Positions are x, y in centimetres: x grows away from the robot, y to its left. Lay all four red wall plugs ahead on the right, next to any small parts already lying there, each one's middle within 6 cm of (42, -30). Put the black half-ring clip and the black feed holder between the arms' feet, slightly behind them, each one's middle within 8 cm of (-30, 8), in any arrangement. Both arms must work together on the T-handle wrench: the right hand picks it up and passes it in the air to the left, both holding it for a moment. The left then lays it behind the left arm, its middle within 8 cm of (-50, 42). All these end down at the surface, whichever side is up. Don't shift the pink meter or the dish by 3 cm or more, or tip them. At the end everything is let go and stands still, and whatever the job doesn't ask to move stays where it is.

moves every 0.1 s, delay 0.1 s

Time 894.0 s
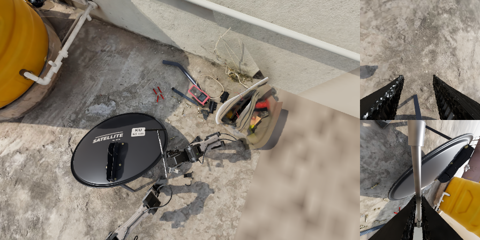C580 R472736232430571493430430490012 L402758103483587454401484506057

R499470472500499522490 L522507486499483494500
R500472471500499521490 L522507487500483494500
R501476473499500520490 L523508488500483494500
R503481473500500520490 L524508488500483494500
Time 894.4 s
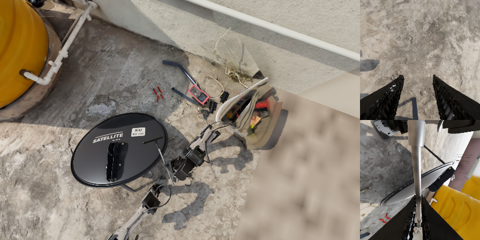C580 R477732218424563484441423475012 L407758100491587452401485491057

R504485472501501519490 L524508489499484494500
R507489471501500518490 L525509489500484494500
R509492471501500518490 L525510490500484494500
R511495472502499517490 L526511491501484493500
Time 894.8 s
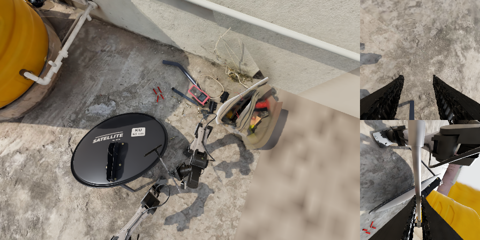C580 R483729206420554474456417465012 L412759097498587450404485477057

R513496474502498516490 L527513491501484493500
R514497475502497515490 L527514492501484493500
R516498476502496515490 L528514492501484493500
R518501475503496514490 L528512493501484493500
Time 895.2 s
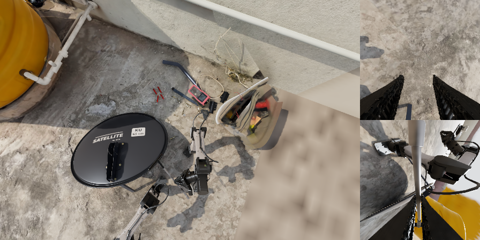C580 R491731194420548465469416456012 L418760094506587450408485464057

R519502474503496513490 L528511493501484493500
R519504474504495513490 L528512494501484493500
R520507476505495512490 L529513495501484493500
R520508477505495510490 L529513495501484493500
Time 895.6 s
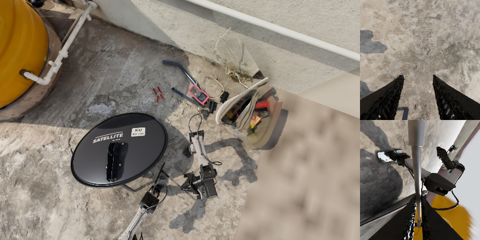C580 R501734184423546457480417447012 L424761092513586451414484451057

R521509475505495509490 L529511495501484494500
R521511476506495508490 L530510496501485494500
R522512477507494507490 L530511497501485494500
R523513477507494505490 L530512498501485494500
